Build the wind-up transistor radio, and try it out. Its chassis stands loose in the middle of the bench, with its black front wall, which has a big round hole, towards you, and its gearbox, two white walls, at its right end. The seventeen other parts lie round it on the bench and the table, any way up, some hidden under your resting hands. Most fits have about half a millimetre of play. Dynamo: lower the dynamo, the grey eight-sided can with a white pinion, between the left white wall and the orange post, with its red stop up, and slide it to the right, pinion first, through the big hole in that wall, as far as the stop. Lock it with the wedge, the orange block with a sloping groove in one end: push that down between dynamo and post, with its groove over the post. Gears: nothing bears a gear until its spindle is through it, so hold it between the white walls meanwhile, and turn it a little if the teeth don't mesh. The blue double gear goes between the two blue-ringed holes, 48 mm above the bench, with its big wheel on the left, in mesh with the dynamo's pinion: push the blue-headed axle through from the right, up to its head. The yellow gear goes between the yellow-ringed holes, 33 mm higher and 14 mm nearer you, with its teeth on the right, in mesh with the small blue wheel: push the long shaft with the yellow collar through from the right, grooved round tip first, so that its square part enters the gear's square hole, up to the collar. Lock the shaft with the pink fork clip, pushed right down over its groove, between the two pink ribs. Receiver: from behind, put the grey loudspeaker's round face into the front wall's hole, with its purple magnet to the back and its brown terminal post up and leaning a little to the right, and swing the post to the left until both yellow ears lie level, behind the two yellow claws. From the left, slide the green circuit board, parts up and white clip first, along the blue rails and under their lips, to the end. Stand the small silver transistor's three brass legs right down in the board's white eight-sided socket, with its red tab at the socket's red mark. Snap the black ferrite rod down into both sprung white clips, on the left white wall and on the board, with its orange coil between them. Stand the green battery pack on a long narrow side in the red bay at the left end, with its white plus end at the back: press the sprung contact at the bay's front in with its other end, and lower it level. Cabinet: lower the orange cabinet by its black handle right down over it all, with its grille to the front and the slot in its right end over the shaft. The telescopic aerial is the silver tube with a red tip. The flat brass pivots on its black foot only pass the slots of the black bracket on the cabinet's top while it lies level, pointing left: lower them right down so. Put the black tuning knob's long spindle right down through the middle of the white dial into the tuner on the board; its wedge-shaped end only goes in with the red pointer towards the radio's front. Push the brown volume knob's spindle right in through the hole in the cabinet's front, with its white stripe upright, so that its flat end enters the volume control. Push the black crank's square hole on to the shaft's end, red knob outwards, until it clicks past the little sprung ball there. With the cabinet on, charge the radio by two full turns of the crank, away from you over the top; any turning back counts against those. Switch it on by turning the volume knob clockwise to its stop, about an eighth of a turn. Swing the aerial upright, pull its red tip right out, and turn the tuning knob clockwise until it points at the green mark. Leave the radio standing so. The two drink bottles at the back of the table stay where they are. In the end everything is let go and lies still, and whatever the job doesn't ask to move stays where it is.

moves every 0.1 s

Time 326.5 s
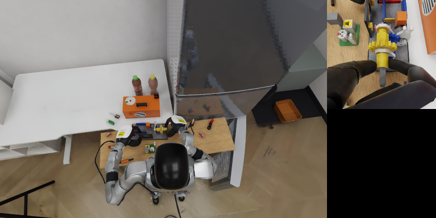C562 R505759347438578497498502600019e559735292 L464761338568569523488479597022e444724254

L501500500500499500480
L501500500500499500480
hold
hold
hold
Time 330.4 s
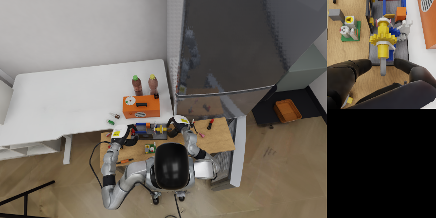C562 R510757347438578497498503600040e563734290 L458749336566568530482475595025e443719249

R509498501 L473478502509488500500
R509497501 L469478503510487502500
R509498500 L465479502511487503500
R510498500 L466482501509488503500
R521494500501505499500 L466484498509488503500
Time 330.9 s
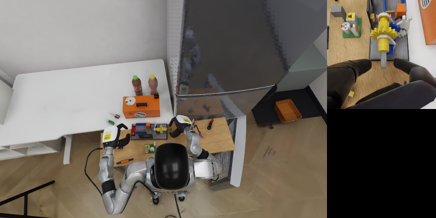C562 R513757347438578497498503600040e565733289 L447742336558564550467462586025e447718244

R532490499502509498500 L463485495508487503500
R540487499502512497500 L460484493509486504500
R543485500503515497500 L459482490509487505500
R544486499503517497500e508497483 L459481487509487506500
R543487497504518496500e505498482 L460482485508487506500
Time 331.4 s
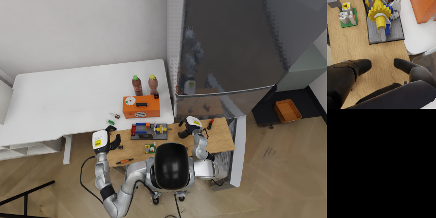C562 R528753344441580508515501599040e571731283 L433735332544560567455450574025e451718241

R545488498504519495500 L461479483509487507500
R546490497504519494500 L461478480509486508500
R540494496503517495500 L466481481508488507500
R541497495502518494500e495504482 L471484483508488508500
R543500494502519492500e490507480 L475485484508488510500
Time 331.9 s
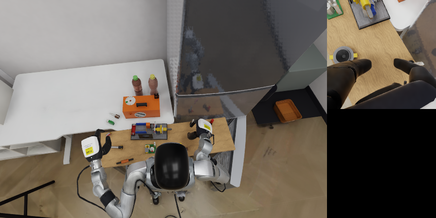C562 R543750342450583524539497592040e572730277 L422727326526553581450436558025e455718238

R539500496502516492500 L479489486506489509500
R541503496501517490500 L490492494504494506500
R541509493499518490500 L498495500502499503500
R535509494499516492500e486507486 L500497501
R533514494499516491500e481509485
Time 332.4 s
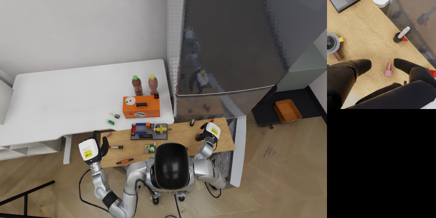C562 R556753340465587534558492581040e567733271 L419725324519550585450431552025e458719238

R532518495499515490500 L498500499
R529516496499513489500 L497500498
R521517496498510491500 L497501498
R515518497498508493500 L497500498
R513520497498508493500e481506494 L497500499
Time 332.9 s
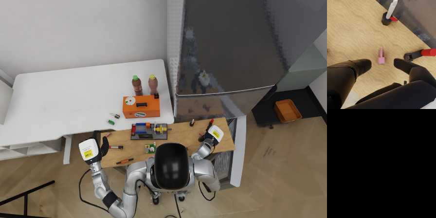C562 R564759340479590537568486572040e561735269 L419725324519550585451430552025e458719238

R509514497498505495500e482505494 L497501499
R505513498498503496500 L498500499
R508509499498502495500 L498500499
R504512498498503497500
R503511498498503497500
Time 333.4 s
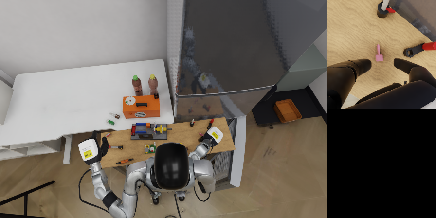C562 R566764340485592537572484568040e556737267 L419725324518550584451430552025e458719237

R502511499499502497500
R501508499
R498505500499500500500e494501498
R496503500e493502499
R498502500
